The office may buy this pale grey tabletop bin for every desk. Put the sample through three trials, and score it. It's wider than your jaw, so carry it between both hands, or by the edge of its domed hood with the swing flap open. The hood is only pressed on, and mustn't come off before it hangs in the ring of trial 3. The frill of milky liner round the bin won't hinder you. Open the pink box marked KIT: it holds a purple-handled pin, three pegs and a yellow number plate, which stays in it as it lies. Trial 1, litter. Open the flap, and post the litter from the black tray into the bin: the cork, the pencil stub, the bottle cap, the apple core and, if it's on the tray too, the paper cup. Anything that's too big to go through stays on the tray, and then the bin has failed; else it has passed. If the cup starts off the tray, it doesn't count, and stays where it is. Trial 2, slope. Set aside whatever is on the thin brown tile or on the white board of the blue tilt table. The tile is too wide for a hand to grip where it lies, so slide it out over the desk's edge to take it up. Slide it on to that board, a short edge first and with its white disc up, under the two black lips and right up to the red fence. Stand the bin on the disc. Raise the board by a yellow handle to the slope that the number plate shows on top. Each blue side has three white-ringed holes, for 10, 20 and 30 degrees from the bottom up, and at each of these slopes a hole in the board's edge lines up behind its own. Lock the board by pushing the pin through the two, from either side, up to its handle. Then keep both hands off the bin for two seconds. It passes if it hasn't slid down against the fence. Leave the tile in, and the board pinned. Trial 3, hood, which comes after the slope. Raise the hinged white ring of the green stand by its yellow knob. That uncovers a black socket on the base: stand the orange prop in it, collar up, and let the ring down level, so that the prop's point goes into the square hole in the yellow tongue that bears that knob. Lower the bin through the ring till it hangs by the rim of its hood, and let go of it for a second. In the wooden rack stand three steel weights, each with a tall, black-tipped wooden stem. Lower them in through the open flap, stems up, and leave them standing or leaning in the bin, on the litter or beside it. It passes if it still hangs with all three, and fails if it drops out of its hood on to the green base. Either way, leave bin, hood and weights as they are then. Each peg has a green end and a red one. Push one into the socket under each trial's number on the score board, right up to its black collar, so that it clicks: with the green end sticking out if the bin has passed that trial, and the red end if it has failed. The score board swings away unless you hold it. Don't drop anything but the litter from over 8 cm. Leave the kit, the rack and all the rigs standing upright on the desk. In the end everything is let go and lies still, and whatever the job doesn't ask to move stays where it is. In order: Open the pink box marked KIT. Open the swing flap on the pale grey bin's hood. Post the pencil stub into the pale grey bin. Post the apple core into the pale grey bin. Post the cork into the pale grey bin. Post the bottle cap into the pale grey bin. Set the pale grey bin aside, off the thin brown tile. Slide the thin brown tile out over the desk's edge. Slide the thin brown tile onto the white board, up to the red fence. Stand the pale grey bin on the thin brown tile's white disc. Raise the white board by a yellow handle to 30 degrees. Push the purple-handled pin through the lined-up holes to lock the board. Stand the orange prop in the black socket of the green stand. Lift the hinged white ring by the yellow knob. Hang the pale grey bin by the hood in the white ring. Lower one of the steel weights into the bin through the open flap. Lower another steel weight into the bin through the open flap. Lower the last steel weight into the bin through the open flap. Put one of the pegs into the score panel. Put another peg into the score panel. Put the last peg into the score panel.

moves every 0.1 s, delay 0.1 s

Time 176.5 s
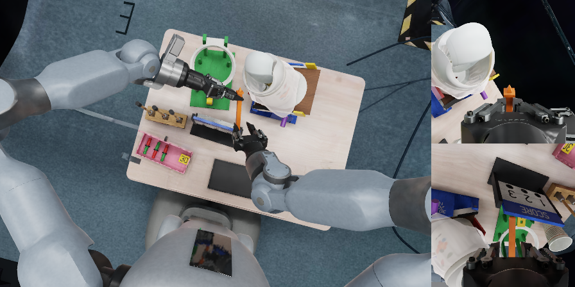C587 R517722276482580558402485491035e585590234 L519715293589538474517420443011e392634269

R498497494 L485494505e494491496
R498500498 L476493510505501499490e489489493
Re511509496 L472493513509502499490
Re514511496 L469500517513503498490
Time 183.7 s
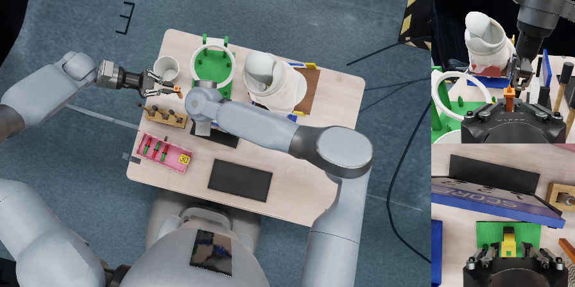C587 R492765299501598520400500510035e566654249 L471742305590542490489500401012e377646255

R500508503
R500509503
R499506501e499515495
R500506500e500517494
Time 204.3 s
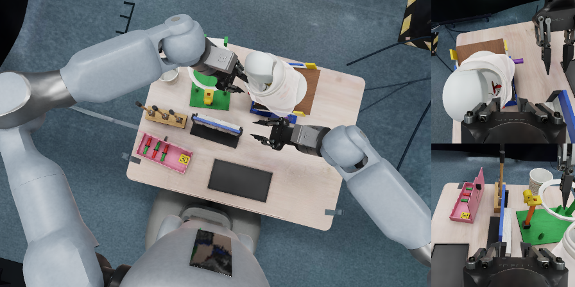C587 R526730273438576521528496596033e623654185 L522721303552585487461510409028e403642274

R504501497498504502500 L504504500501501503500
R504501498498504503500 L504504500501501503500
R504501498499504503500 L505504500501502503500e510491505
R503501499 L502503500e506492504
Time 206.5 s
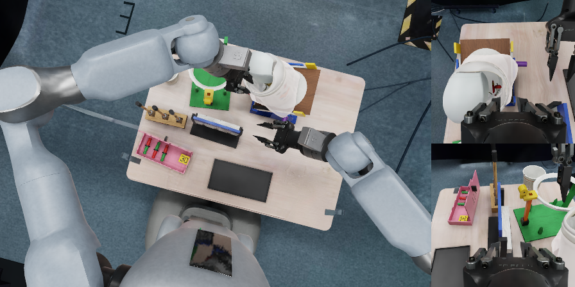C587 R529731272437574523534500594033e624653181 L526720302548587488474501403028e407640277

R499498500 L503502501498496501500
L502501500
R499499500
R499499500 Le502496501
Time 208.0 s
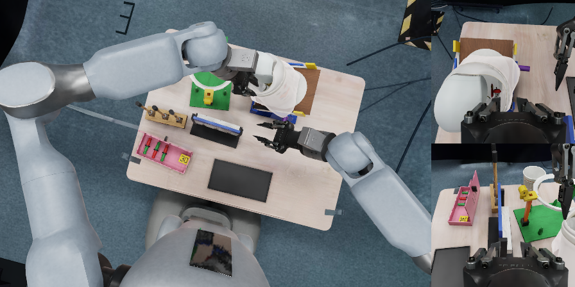C587 R528731272437574523534500594033e624653181 L531726301548587487479498402028e412639279

L502508501
L504508501
L504510498
L502507498e508489503
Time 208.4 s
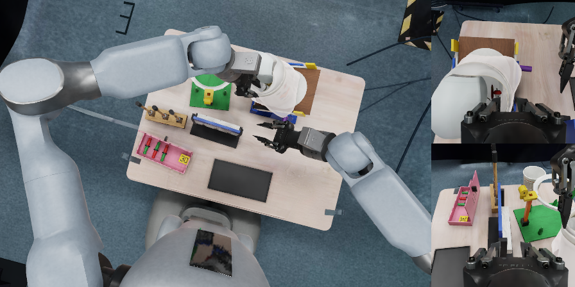C587 R528731272437574523534500594034e624653181 L533730301548587488479498402028e416636280

L502505499e509485503
L501504501
L502505500
L502506499
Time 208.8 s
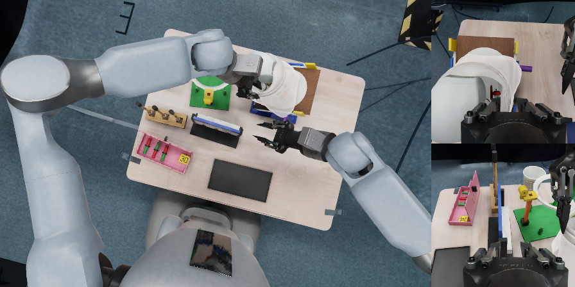C587 R528731272437574523534500594034e624653181 L534731300548587488479498402028e418633281

L503507498e509491502
L502505499e509487503
L499501501500500501472
L499500502500499501472
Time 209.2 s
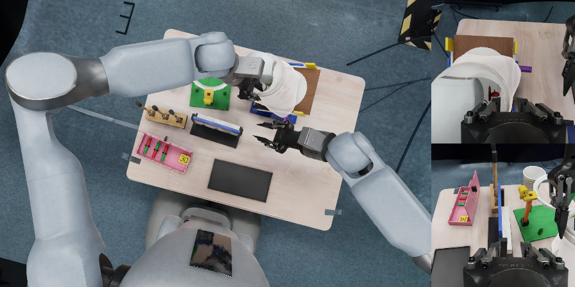C587 R528731272437574523534500594034e624653181 L535733300548587487479498402019e421631281

L499501500500500500482
L500500500500500500493
L500500500500500500493
L500500500500500500493
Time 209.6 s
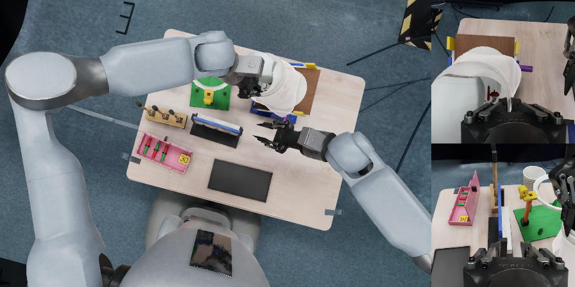C587 R528731272437574523534500594034e624653181 L535733300548587487479497402008e421631281

hold
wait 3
L498493500
L495485501
L493475502
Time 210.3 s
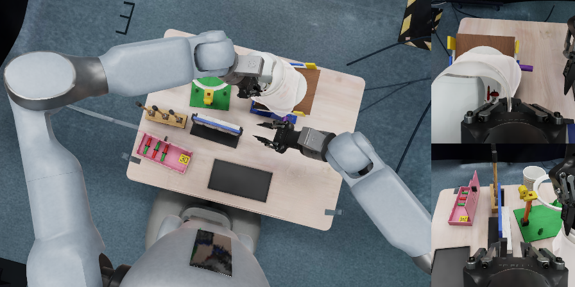C587 R528731272437574523534500594034e624653181 L534732300548587488479497402008e420630281

L492469502e491474497
L490463502501501501493e494466496
L486461503502503504493
L481462504503504508493
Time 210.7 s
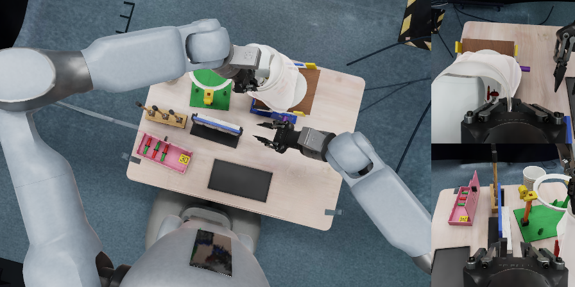C587 R528731272437574523534500594034e624653181 L529718302545588488478497402008e417618280

L476464505504505510493
L472467505505506511493
L469470506505506512493e509450487
L467478507504506511493e510453486
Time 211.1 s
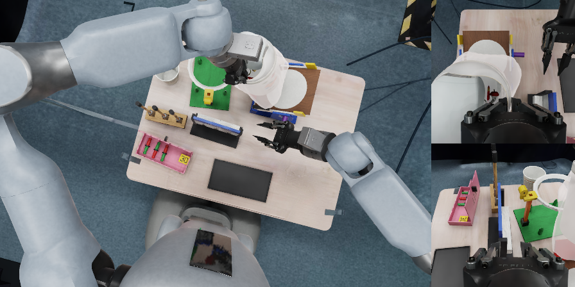C587 R528731272437574523534500594034e624653181 L517705304529595490471499404008e417604276

L466484509504505511493
L473491507503503508493
L475498506502504507493
L471503507502505508493e509481492
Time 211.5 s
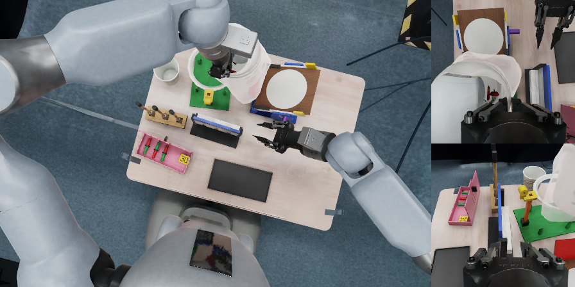C587 R528731272437574523534500594034e624653181 L506701307517598493465499406008e420592272

L473504507502503508493e512480492
L479503508502502507493
L483506506501503506493
L485508505501503505493
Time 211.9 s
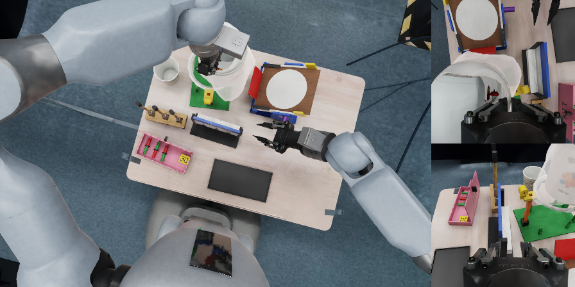C587 R528731272437574523534500594034e624653181 L496704310506600495461497408008e424587271

L488506504501502504493
L490504503500501503493e510491497
L493504502e512490496
L495503504501501502493
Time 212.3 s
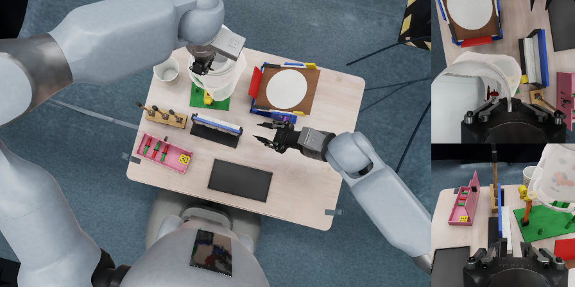C587 R528731272437574523534500594034e624653181 L492706310502600495459496409008e426585270

L495504503
L496504502501501502494
L495505502
L496505501500501502494
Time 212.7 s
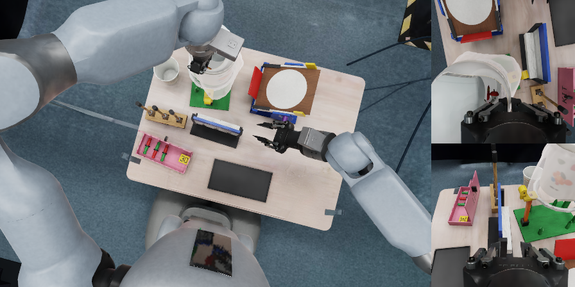C587 R528731272437574523534500594034e624653181 L491707311500600496458496409008e428584270

L498503501e508496498
Le507495498
hold
L500498501
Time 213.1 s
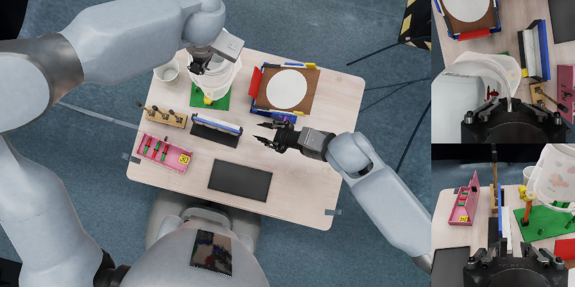C587 R528731272437574523534500594034e624653181 L490709311498600495458495410008e431584270

hold
hold
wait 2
L499508500501500499494
L497516500502500499494
